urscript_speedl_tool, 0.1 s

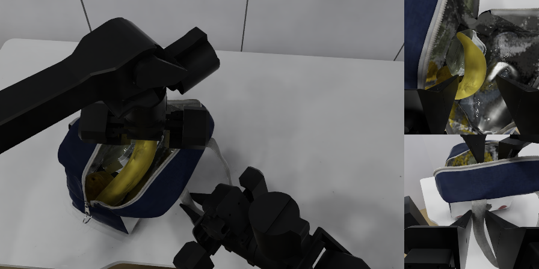R -19 540 242, -73 34 58, 62 -2 79, 16. L -91 502 339, -11 96 26, 99 11 0, 56. Camera 673, 0 82 57, 100 0 0

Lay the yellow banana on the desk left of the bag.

speedl(in_tool([-0.013, 0.000, 0.003, -0.03, -0.07, -0.03]), a=5) # right
rq_move(255) # right
speedl(in_tool([-0.003, 0.001, 0.036, 0.00, 0.00, 0.00]), a=5) # left
rq_move(88) # left
